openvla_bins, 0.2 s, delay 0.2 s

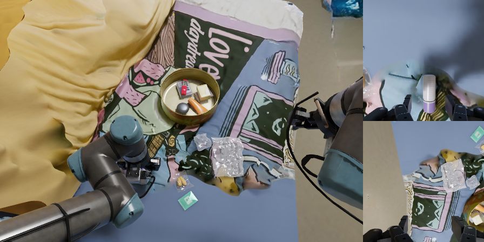R 306 20 597, 9 21 97, -95 -27 15, 68. L -137 174 889, 0 50 87, -100 -2 1, 55. Camera 914, 0 -50 -86

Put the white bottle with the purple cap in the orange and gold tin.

128 128 128 128 128 128 200 128 129 129 128 128 128 160
